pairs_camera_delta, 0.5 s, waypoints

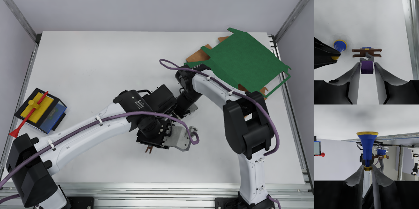R 12 73 816, -57 69 44, 64 72 -29, 14. L -18 117 745, 33 53 78, -34 84 -43, 20. Camera 860, 0 -42 -91

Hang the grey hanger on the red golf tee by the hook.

R: position x=+2 y=+5 z=-4 rotation rx=-2.6 ry=+1.1 rz=-0.4 grip=-14 | L: position x=+4 y=-5 z=-5 rotation rx=+1.1 ry=+1.4 rz=-0.2 grip=-20
